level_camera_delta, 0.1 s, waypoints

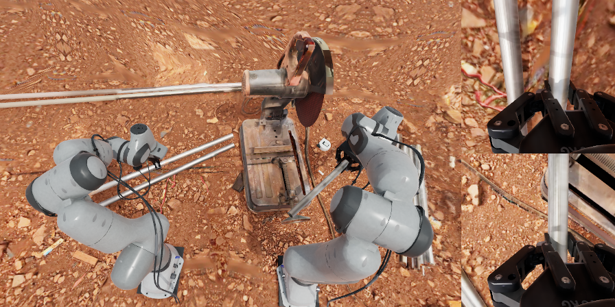R 519 1017 491, -22 95 -20, -65 1 76, 28. L -365 1218 596, 1 100 -1, -45 1 89, 28. Camera 1249, 2 87 48, 100 -2 0

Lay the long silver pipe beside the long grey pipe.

R454498478501510499472 L504506492500498500472
